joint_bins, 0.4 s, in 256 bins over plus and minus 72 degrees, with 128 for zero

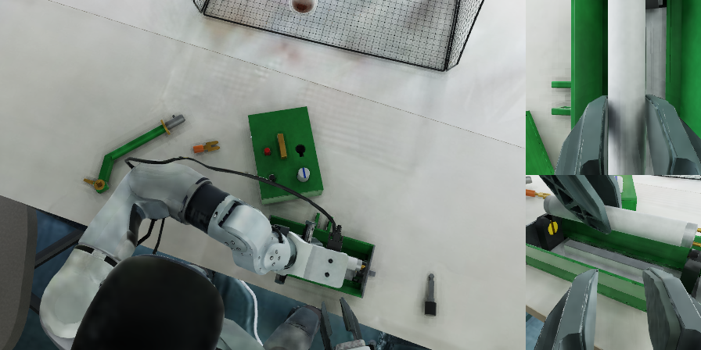R joints 44 -59 26 -9 31 -59 4, 134 -178 69, 86 50 -15, 50 -86 0, 27. L joints -88 11 -69 -9 -94 70 36, 206 -125 68, 25 -49 -84, -96 -5 -26, 20. Camera 83 -81 889, 26 10 -96, 33 -95 -1

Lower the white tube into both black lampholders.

128 128 128 128 128 128 128 82 128 128 128 128 128 128 128 20
